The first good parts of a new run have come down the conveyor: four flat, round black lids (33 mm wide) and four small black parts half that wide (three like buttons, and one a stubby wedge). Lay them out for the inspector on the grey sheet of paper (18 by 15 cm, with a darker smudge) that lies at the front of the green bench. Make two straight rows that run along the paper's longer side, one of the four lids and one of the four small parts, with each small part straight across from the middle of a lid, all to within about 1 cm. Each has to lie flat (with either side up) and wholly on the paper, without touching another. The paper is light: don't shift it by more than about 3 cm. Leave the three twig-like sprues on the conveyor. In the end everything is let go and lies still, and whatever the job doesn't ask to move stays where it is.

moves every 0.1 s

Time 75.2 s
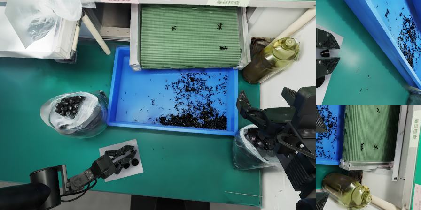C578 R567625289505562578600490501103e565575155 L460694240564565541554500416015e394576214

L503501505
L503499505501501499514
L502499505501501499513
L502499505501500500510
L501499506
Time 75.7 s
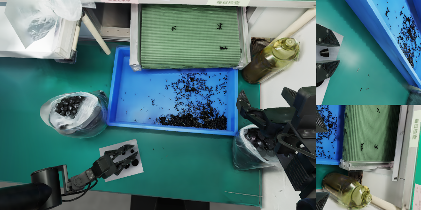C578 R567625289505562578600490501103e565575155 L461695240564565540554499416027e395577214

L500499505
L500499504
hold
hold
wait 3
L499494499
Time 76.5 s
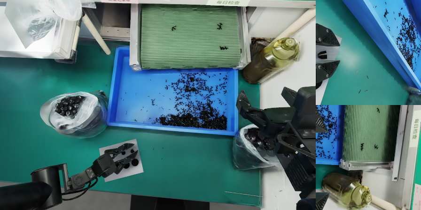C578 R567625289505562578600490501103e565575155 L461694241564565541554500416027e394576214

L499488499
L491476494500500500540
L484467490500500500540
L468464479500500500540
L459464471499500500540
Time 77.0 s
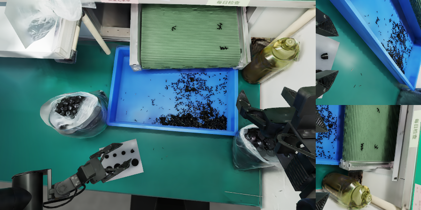C578 R567625289505562578600490501103e565575155 L453680237565563542554501416071e384565215

L455472467498500501537
L458478469499500501525
L465485473499500501512
L470490477
L479494484
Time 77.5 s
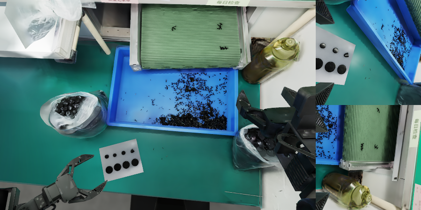C578 R567625289505562578600490501103e565575155 L436670226565564542554500416102e378556213

L486497488e498495492
L494498493e499497493
L497499495
L499500496
hold
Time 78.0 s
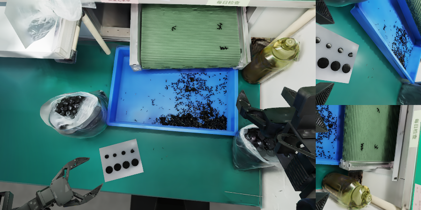C578 R567625289505562578600490501103e565575155 L433669224564564541554500416102e378554211

hold
hold
hold
hold
hold
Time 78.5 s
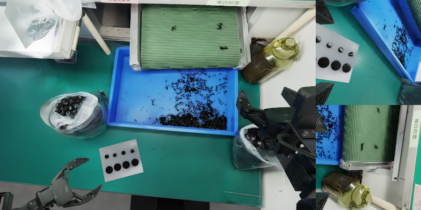C578 R567625289505562578600490501103e565575155 L433669224564564541554500416102e378555211

hold
hold
hold
hold
hold
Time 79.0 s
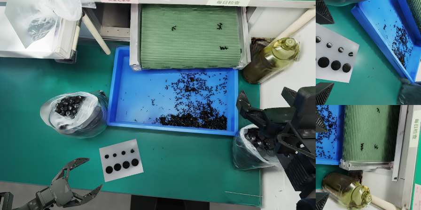C578 R567625289505562578600490501103e565575155 L433669224564564541554500416102e378555211

hold
hold
hold
hold
hold
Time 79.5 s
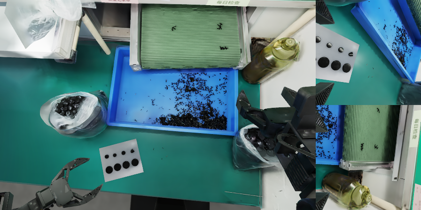C578 R567625289505562578600490501103e565575155 L433669224564564541554500416102e378555211

done
